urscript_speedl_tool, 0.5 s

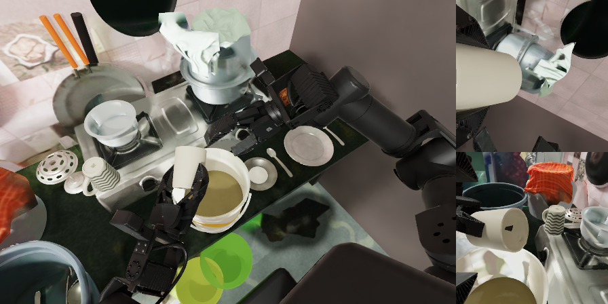R -28 461 296, -79 58 -21, 52 81 28, 108. L -95 506 280, 22 -3 97, 87 -44 -21, 76. Camera 819, 0 84 54, 100 0 0

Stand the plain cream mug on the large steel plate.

speedl(in_tool([0.001, 0.000, 0.000, 0.00, 0.00, 0.00]), a=5) # right
rq_move(0) # right
speedl(in_tool([-0.009, 0.020, 0.025, -0.10, 0.02, -0.02]), a=5) # left
rq_move(173) # left
